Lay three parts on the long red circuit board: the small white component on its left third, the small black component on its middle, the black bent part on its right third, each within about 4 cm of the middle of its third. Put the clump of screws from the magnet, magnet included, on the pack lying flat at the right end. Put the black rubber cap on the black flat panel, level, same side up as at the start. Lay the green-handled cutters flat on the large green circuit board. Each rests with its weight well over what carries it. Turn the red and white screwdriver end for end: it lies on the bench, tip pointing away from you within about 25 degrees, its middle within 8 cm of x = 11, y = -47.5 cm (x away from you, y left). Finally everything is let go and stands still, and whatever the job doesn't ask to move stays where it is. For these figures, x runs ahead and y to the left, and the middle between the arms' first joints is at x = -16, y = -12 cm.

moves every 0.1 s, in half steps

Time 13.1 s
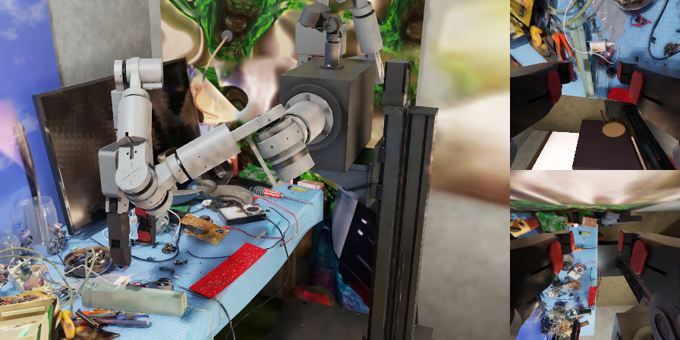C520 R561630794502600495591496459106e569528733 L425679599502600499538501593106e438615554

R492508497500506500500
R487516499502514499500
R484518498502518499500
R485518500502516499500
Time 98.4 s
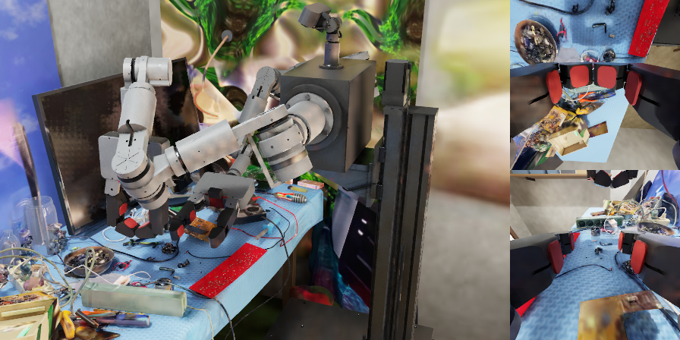C520 R456698655463528411408499538106e514605776 L427679609500600500592500462000e436608555

R493504492
R493504494e497502486
R493504494
R495502493 Le501494493
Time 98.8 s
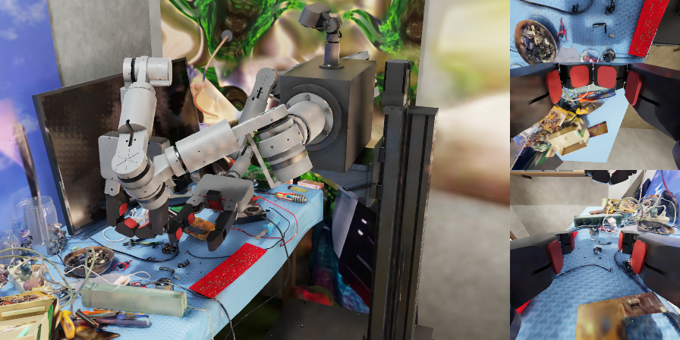C520 R455700654462529412408499539106e514606774 L427679609500600500592500462000e436608555

R495502493498502501500 Le501494493
R496504495
R496502495
R497502497
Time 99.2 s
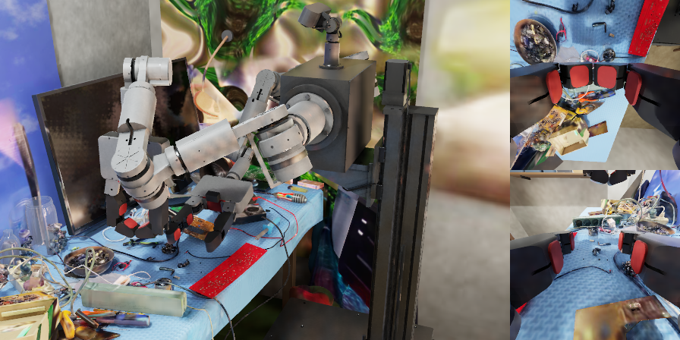C520 R454700653461528412408499540106e514607774 L427679608500600500592500462000e436607554

R497502497
R497502497
R497502497499502498500
R498502496
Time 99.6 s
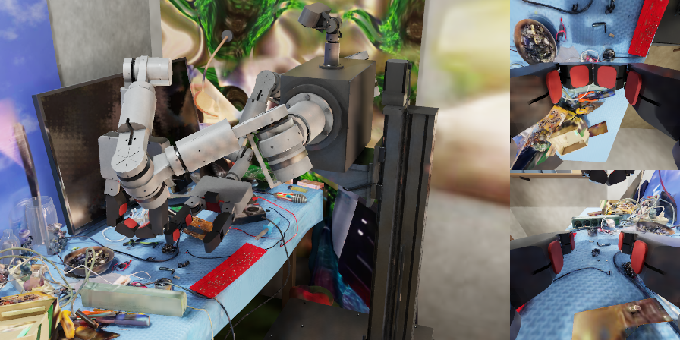C520 R453700652461528412409499540106e514608773 L427679608500600500592500462000e436607554

R498500496
R497502497
R497502497
R498502494
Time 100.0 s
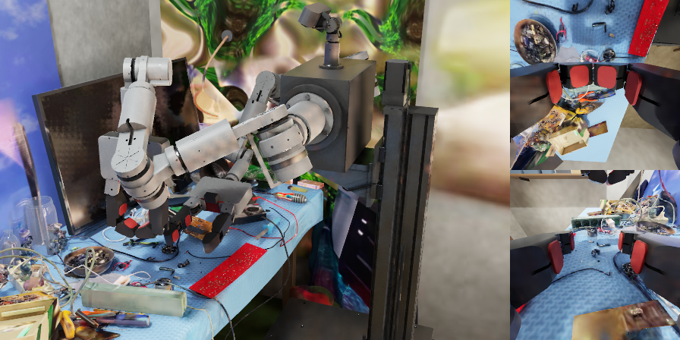C520 R452700651461528412409500541106e514608773 L427679608500600500592500462000e436607554

R498502494500502500500
hold
hold
hold
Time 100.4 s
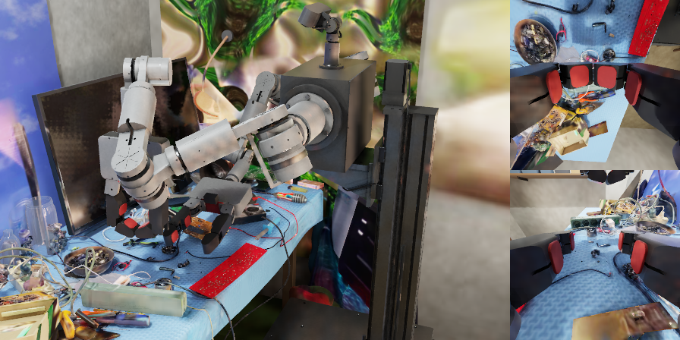C520 R452701651460528413409500542106e513609772 L427679608500600500592500462000e436607554

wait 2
R496508495500498500460
R495514489500498500460
R497514486500498500509
R497514486500496500500
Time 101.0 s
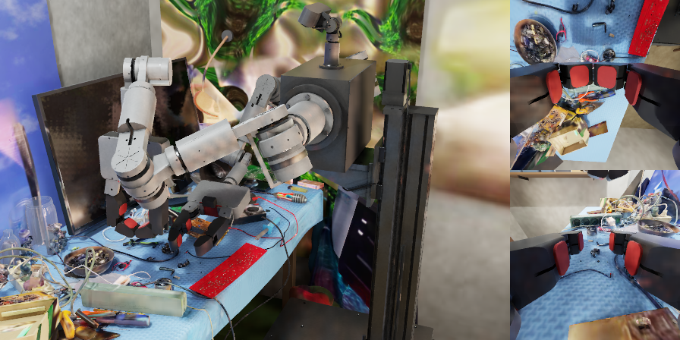C520 R451703649461528412409500540056e513611770 L427679608500600500592500462000e436607554

R497512488
R499508492500498500519
R501508493
R498510496
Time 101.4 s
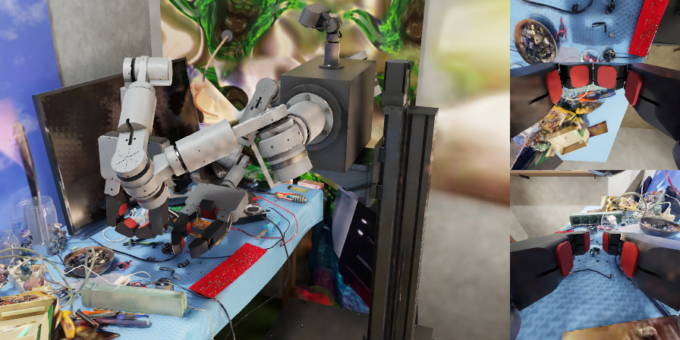C520 R450705648462528412408499540054e513613767 L427679608500600500592500462000e436607554

R498512496500500500516
R500512496
R500510496500498500505
R501506497500498500523
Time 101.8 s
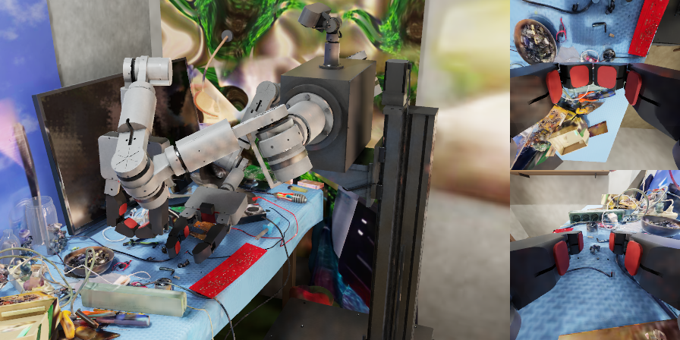C520 R450708647462528412408499539065e514616766 L427679608500600500592500462000e436607554

R499504498e503512507
R499506498500500500507e503514507
R501510502500500500517
R500508500
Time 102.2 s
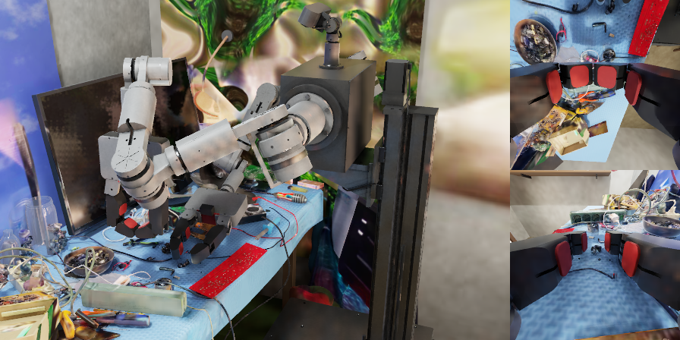C520 R450708646463527411408499538050e514618767 L427679608500600500592500462000e436607554

R499506498499500498513
R500504500499500498507
R500504500
R500504500500500500519
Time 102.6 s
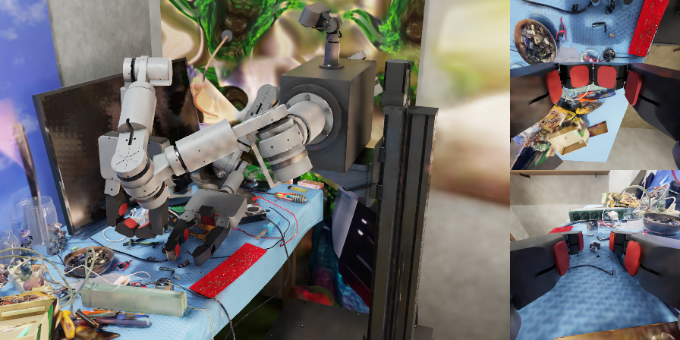C520 R450710647463528411408500539070e515619766 L427679608500600500592500462000e436607554

R500504500
R502504499
R500504500500500500522
R500504500
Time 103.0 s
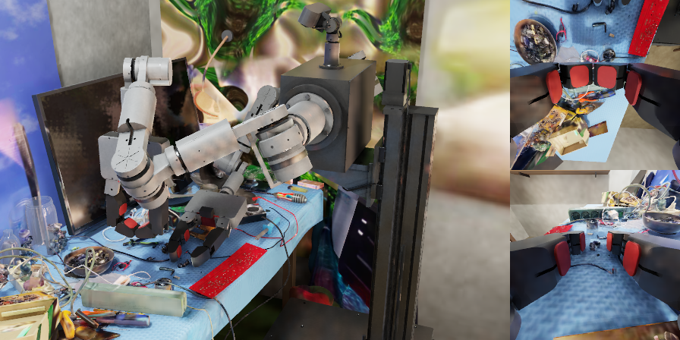C520 R450711647463528412408499539054e515620766 L427679608500600500592500462000e436607554

R500506500500500500507
R500506500500500500517
R500504500
R500504500500500500513
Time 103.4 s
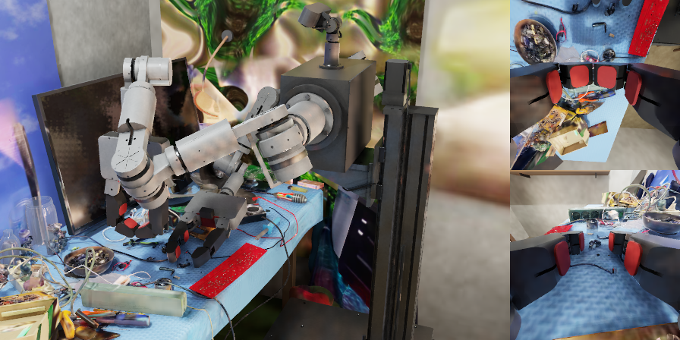C520 R449711646463527411408499539066e515621766 L427679608500600500592500462000e436607554

hold
Re501504508
R502502499500500500514e502504510
hold
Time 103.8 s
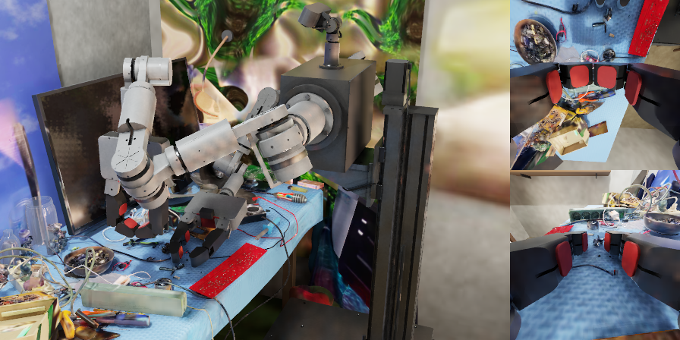C520 R450711646463527411408499538057e515621766 L427679608500600500592500462000e436607554

R501502502500500500514
R500500500500500500509
hold
R500500500500500500515
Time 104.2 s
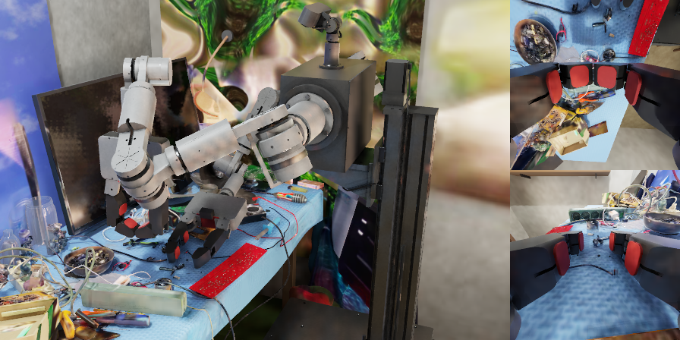C520 R450711646463527411408499539070e515622766 L427679608500600500592500462000e436607554

hold
R500500500500500500506
R500500500500500500520
hold
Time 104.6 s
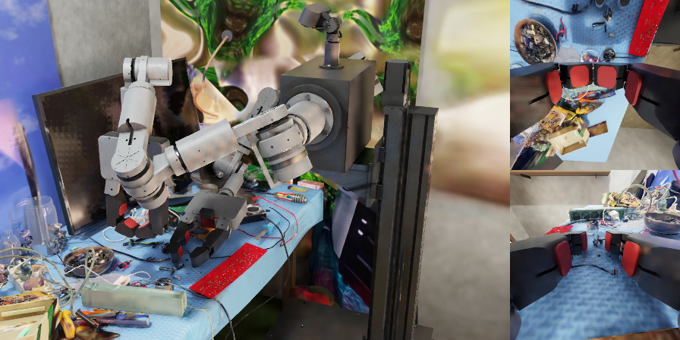C520 R450711646463527411408499539057e515622766 L427679608500600500592500462000e436607554

R500500500500500500512
R500500500500500500508
hold
R500500500500500500518
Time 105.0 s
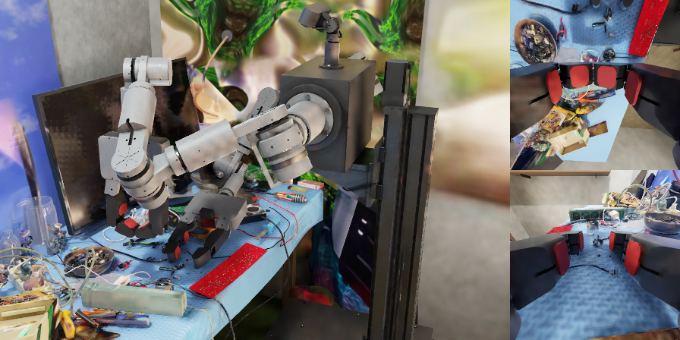C520 R450711646463527411408499539067e515622766 L427679608500600500592500462000e436607554

hold
R500500500500500500505
R500500500500500500523
hold
